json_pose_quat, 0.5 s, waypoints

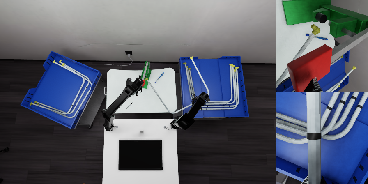R 206 -521 146, 10 -21 -97, -91 -42 -1, 13. L 355 -10 332, 44 -33 -84, 82 -23 52, 0. Camera 6 3 1712, 20 1 -98, -3 -100 -2
{"right": {"position": [0.206, -0.521, 0.146], "rotation": [0.061, 0.835, -0.537, 0.101], "gripper": 0.013}, "left": {"position": [0.355, -0.010, 0.332], "rotation": [0.273, 0.779, 0.558, 0.085], "gripper": 0.000}}

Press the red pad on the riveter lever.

{"right": {"position": [0.206, -0.521, 0.147], "rotation": [0.059, 0.836, -0.536, 0.104], "gripper": 0.000}, "left": {"position": [0.358, -0.014, 0.331], "rotation": [0.275, 0.784, 0.550, 0.091]}}
